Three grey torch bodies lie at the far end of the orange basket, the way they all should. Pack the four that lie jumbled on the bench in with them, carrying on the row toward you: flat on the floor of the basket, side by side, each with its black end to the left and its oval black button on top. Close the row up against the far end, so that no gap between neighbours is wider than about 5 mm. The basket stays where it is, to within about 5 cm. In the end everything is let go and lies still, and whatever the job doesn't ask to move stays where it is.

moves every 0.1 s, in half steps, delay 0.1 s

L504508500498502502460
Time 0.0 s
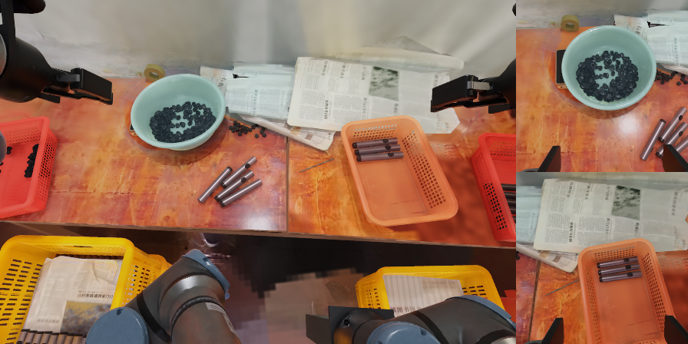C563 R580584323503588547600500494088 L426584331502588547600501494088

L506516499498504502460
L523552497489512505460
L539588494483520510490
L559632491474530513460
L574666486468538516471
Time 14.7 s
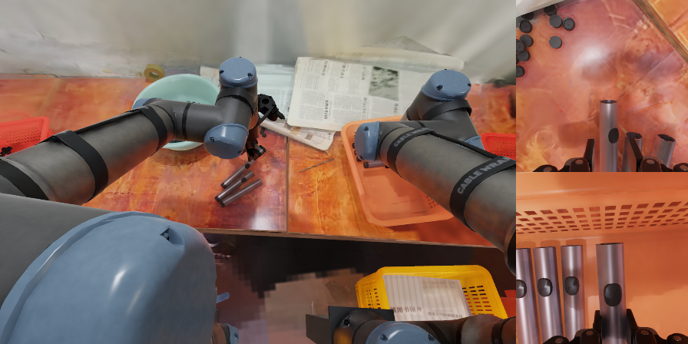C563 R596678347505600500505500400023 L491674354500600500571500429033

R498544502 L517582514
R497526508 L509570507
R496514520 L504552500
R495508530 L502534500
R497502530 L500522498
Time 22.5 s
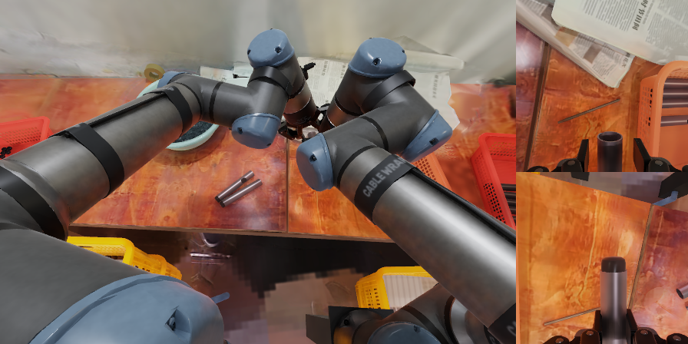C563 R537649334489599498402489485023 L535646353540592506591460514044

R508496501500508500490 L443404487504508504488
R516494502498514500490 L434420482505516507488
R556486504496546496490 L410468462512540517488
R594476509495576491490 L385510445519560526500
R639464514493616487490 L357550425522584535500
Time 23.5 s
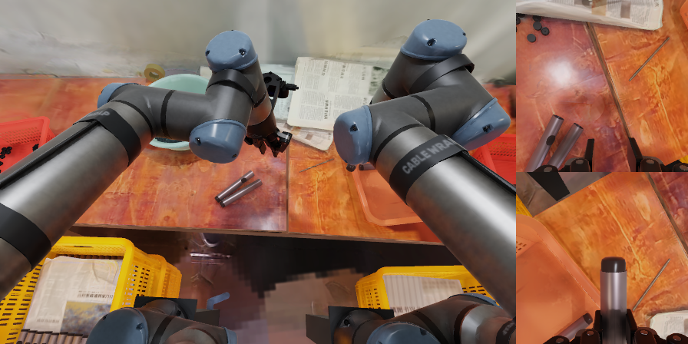C563 R565643337497600499421498562023 L503646338519598503588484455032

R680558512504648486490 L352578417504598537500
R646596510503622488490 L381564432501580528500
R598604505503582492490 L421542455500552520500
R562600501503550494490 L451526472499532512500
R534572500502528496490 L474514485499518506500
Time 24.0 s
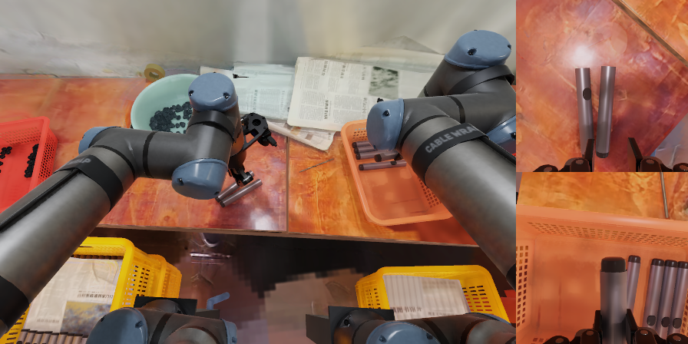C563 R589651339504600500482501598023 L483657326502600500559499419032

R518546500500514498490 L485506492500508504500
R508524499500506500490 L492504497
R504512500 L496502500
R504506500
hold
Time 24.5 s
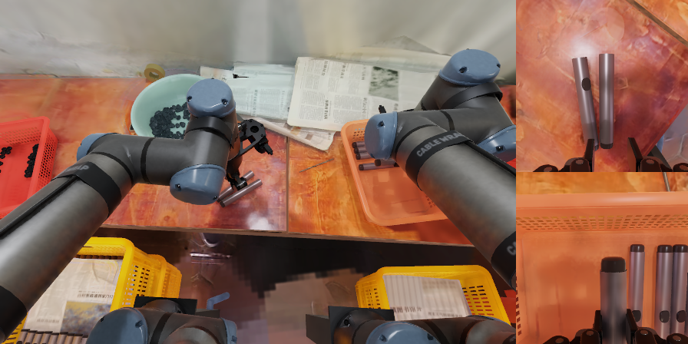C563 R592658339505600500490500600023 L480658325500600500554500416032

hold
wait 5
R498506500 L506502503
R498512500 L509506507
R498544500 L536522524
R498574500 L558538539
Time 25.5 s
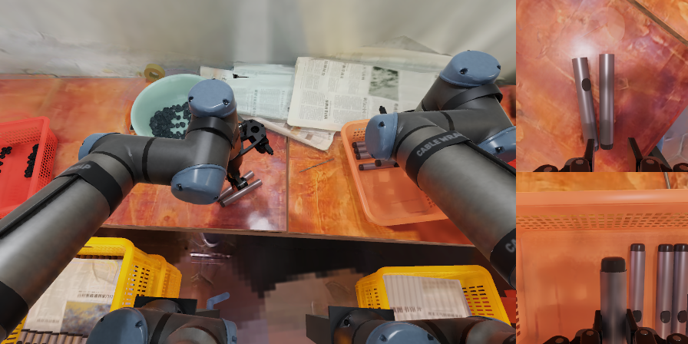C563 R593659339505600500490500600023 L480659325500600500554500416032

R498604500500500498490 L588560558
R498624500 L611576571
R498622500 L613578571
R500612500 L609578569
R500588500 L583572552
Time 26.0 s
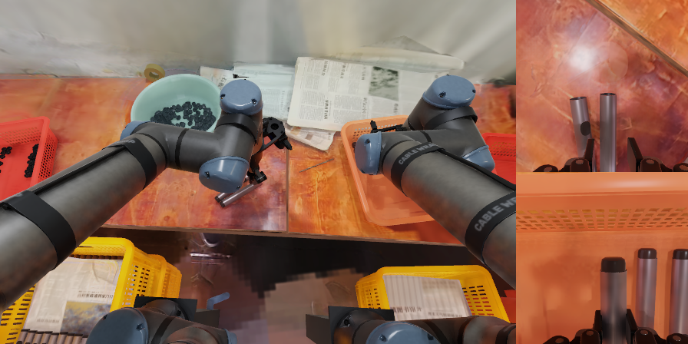C563 R593673339506600500490500600023 L493667333500600500554500416032

R500566500 L558568537
R500542504 L536570522
R497526510 L519574512
R497514524 L509572505
R496506536 L504570500
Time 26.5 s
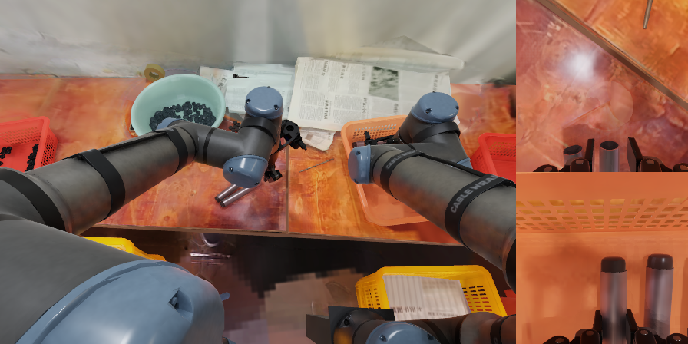C563 R593683339506600500490501600023 L502679339500600500554500416032

R495502544 L498554498
R495500546 L496538496
R496500536 L483522488
R497500526 L474512483
R496500514 L466506480
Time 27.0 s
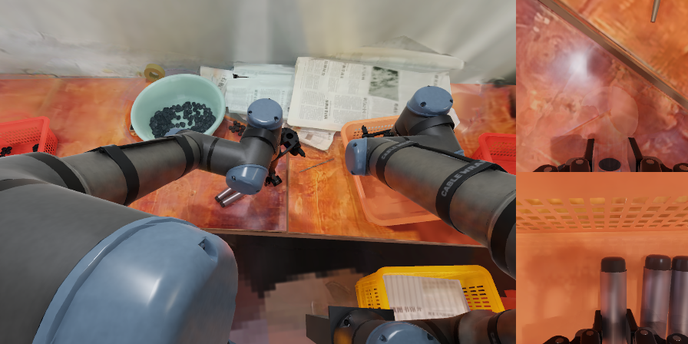C563 R592683345506600500490500600023 L501685338500600500554500416032

R498500504 L464502478
R499500494 L472500483
R500498486 L479500488
R500498486 L487500494500500500468
R501498488 L492500497500500500468
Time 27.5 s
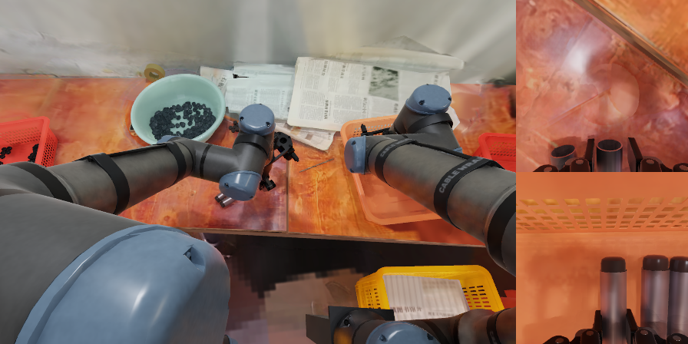C563 R592684345506600500490500600023 L498686336500600500554500416032

R501498492500500500514 L496498500500500500468
R500498496502500500507 L498496500
R500498498502500500507 L500496500500500500478
R500498498502500500507 L502496500500500500478
R500498498500500500507 L502498500500500500478
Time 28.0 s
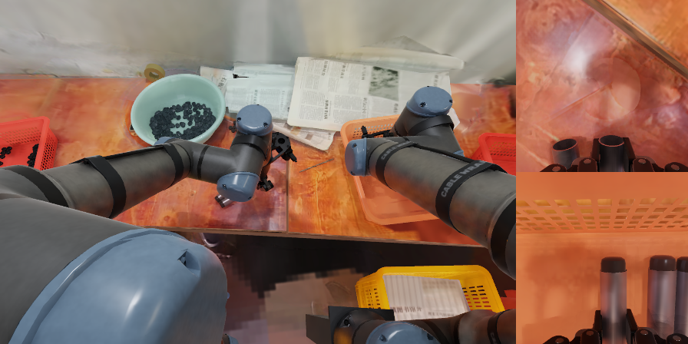C563 R592683344506600500490500600028 L497685336500600500554500416023

R500500498500500500495
hold
hold
hold
hold
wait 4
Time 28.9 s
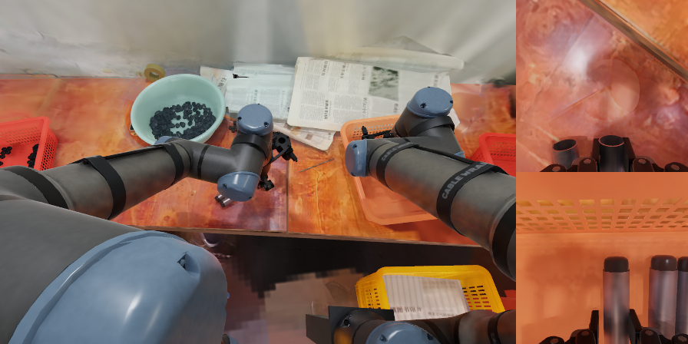C563 R592683344506600500490500600029 L497685336500600500554500416023

R500490502 L500490500
R500480502 L500478500
R500434502 L500436500
R500390502 L500396500
R496344502502504502513 L501370506497498492490
R492310501504508504513 L503358510496494485490
R466310500508526517513 L508362521486486466490
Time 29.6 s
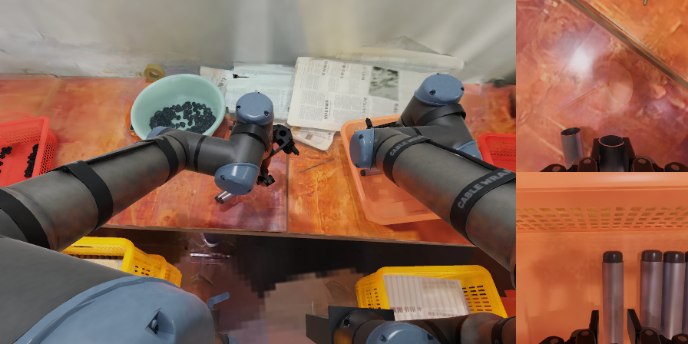C563 R592672344506600500491500600029 L497675336501600499554499416023

R444318500513544530513 L512368534478480449490
R412346498515568548508 L517374544467472434490
R388370497515586562500 L520374553460468423490
R369390499510596576500 L522374557455466416490
R359400498503602583500 L523372561451466414490
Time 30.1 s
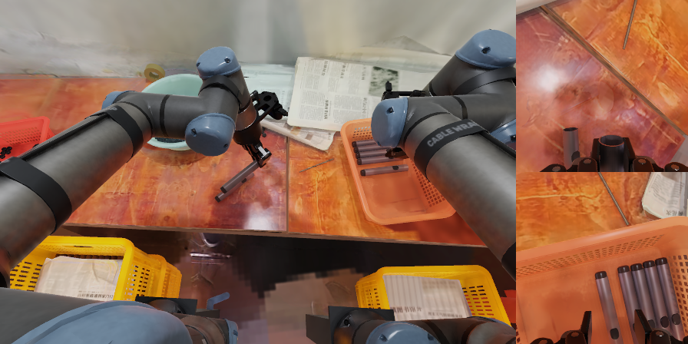C563 R582648344489599507517495598042 L499656340527595488559473424023

R353408499494604590500 L523372563447468414490
R351410499487602593500 L521370567443468415490
R351410497479598598500 L521370567439470417490
R351410497470594601500 L518370569437472416490
R352410495462588604500 L518370569435476418490
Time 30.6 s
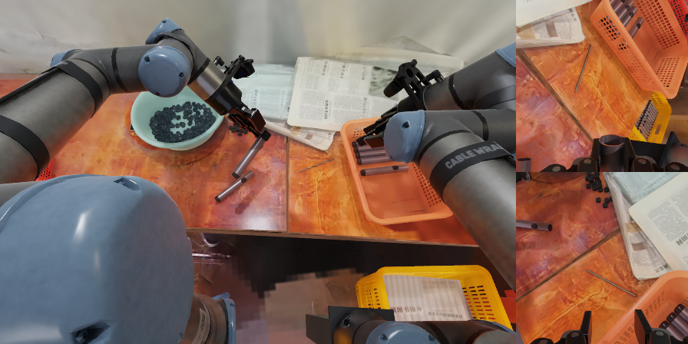C563 R560634344453586521563517576042 L503638349568568471548430447023

R354408495456582606500 L518370570433480418490
R354408493449574609500 L516372570432484422490
R352410493443566610500 L516376568432486424490
R352412491437556612500 L511396560443490437490
R356414490435548611500 L508416549453492450490
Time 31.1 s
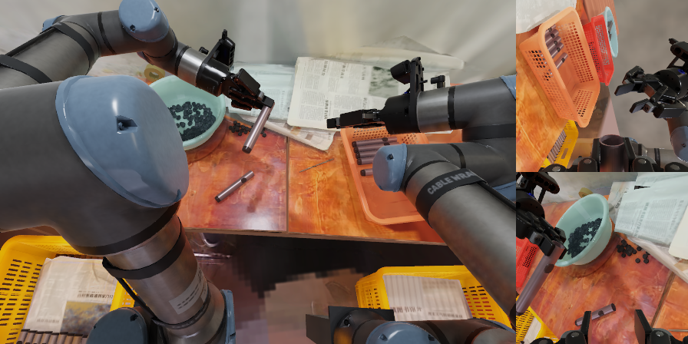C563 R537620345423554534563570533042 L507617359591517462512402484023

R383430489445534592500 L504444535470494466490
R393436488448526585500 L501466522482496480490
R399440487451520581500 L501482512489498489490
R423456487461512562500 L499490506495498493490
R445470488473508545500 L500496504
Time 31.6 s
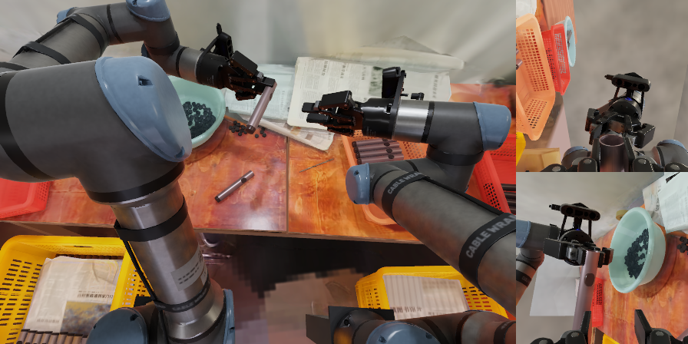C563 R521610345411526537529596504042 L508610363593499463498400497023

R467482490483504526500
R483492494490502515500
R491496495495500507500
R496498498
hold
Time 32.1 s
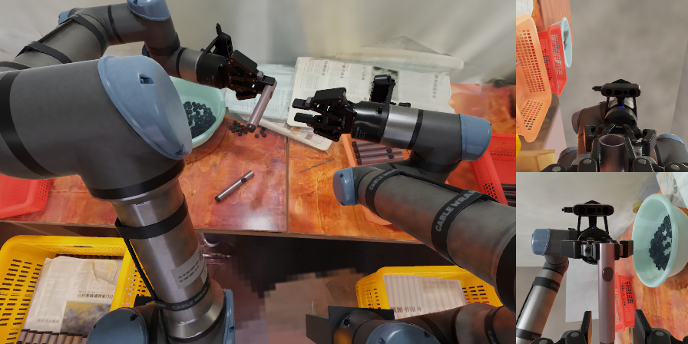C563 R517608344409518537518598496042 L508610363593498463497400498023

hold
hold
hold
hold
R494494499 L498492496500502498490
